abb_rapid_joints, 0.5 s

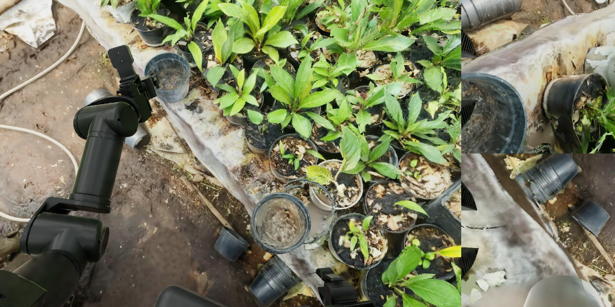R joints 18 -50 32 -122 62 17 52, 268 -200 60, 32 18 -93, 81 45 36, 36. L joints -25 15 12 -69 34 39 29, 601 475 119, 62 39 -68, 61 -78 11, 41. Camera 178 18 965, 33 14 -93, 38 -92 0
T_ROB_R: MoveAbsJ [18.3,-50.0,32.4,-122.1,61.7,16.9,52.3], vmax, fine, tool0;
T_ROB_R: g_MoveTo 36.3;
T_ROB_L: MoveAbsJ [-24.8,14.6,11.6,-69.3,34.0,39.1,29.2], vmax, fine, tool0;
T_ROB_L: g_MoveTo 41.2;

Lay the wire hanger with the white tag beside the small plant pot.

T_ROB_R: MoveAbsJ [26.2,-58.2,26.5,-134.6,59.1,21.5,55.1], vmax, fine, tool0;
T_ROB_R: g_MoveTo 51.8;
T_ROB_L: MoveAbsJ [-17.6,14.4,14.3,-90.4,42.1,50.6,39.1], vmax, fine, tool0;
T_ROB_L: g_MoveTo 51.9;
